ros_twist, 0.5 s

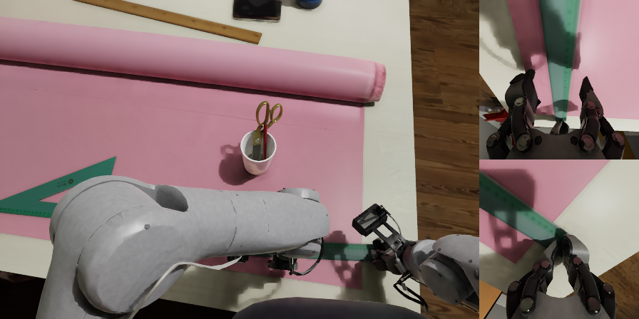R 336 -254 14, 24 21 -95, 65 -76 -1, 7. L 322 -32 38, -1 -1 -100, 100 5 -1, 64. Camera 181 52 855, 39 4 -92, 9 -100 0

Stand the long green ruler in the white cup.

right_twist: {linear: {x: 0.000, y: 0.000, z: 0.000}, angular: {x: 0.00, y: 0.00, z: 0.00}}
right_gripper: {position: 0.006}
left_twist: {linear: {x: 0.001, y: 0.001, z: -0.027}, angular: {x: 0.00, y: 0.00, z: 0.00}}
left_gripper: {position: 0.063}
